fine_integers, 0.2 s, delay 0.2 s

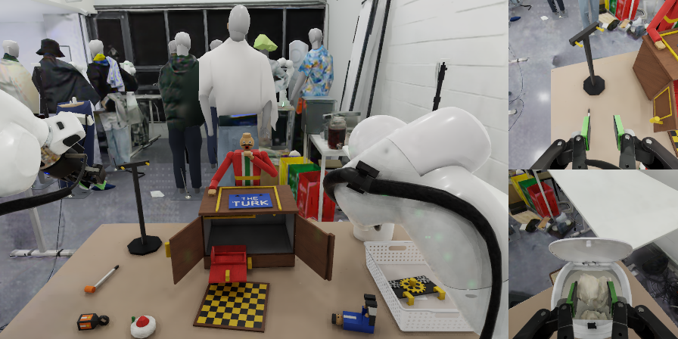R 723 -445 178, 71 -41 -58, -50 -87 1, 43. L 435 378 332, 71 -13 -69, -18 -98 0, 33. Camera -309 -22 623, 94 0 -33, 0 -100 -1
72296,-44463,17759,25056,-6603,12968,4331,43542,37794,33182,28184,-2513,12005,3271

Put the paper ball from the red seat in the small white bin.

72516,-44275,17522,25057,-6779,13045,8320,43543,37792,33177,28192,-2507,12007,3227
